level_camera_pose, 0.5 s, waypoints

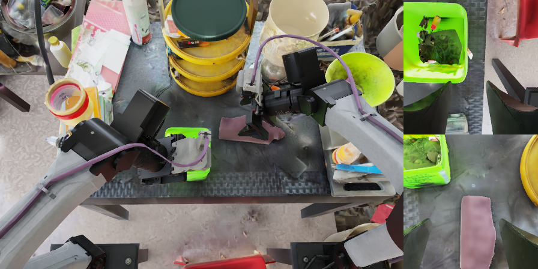R 110 680 302, -81 58 8, 12 4 99, 85. L -68 643 157, 52 86 1, 2 0 -100, 42. Camera 815, 1 94 35, 100 -1 0
R527670325419558508512504599085 L483661289552586501502500400042

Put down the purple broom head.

R527670325419558508512504599087 L483652291556583505501506400043
